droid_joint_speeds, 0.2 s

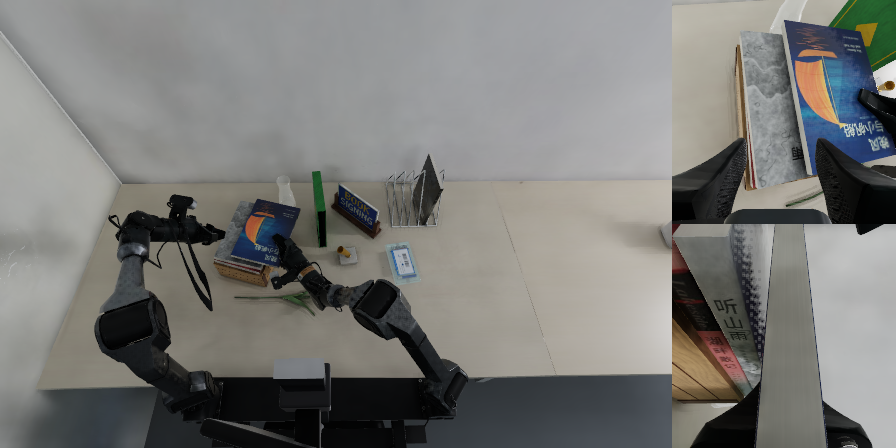R joints 51 132 -70 14 -59 -95, 410 130 136, 79 62 0, 1 -2 100, 12. L joints 19 99 -75 -42 62 57, 398 301 203, 41 -47 -78, -40 -86 30, 55. Camera -100 -24 1043, 53 -2 -85, -2 -100 1

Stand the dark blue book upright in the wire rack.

[0.01, -0.05, 0.00, 0.05, 0.02, -0.02, 1.00, 0.00, 0.00, 0.00, 0.00, 0.00, 0.00, 0.44]
